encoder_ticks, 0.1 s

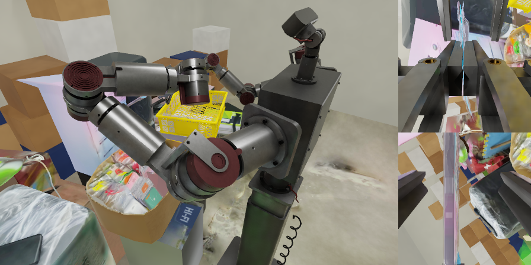R joints 160 -99 -86 -62 41 72 84, 520 115 277, 39 87 -31, -56 -5 -83, 66. L joints -39 64 -1 -129 -68 89 -27, 442 144 340, 80 -31 -52, -55 -5 -83, 1. Camera -179 703 704, 48 -67 -56, -81 -58 0
3863,918,1073,1341,2518,2870,3005,66,1609,2775,2036,580,1273,3063,1746,1

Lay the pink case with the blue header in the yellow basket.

3863,918,1073,1341,2518,2870,3005,62,1609,2775,2036,580,1273,3063,1746,0
